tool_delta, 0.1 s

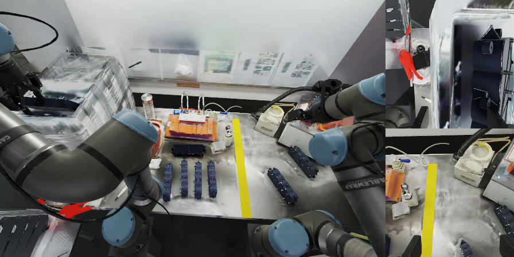R 438 512 472, 0 87 49, 100 2 -4, 88. L -545 458 465, 0 100 0, 6 0 100, 69. Camera 947, 2 77 63, 100 -3 0

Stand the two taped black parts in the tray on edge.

L500509500500500500501
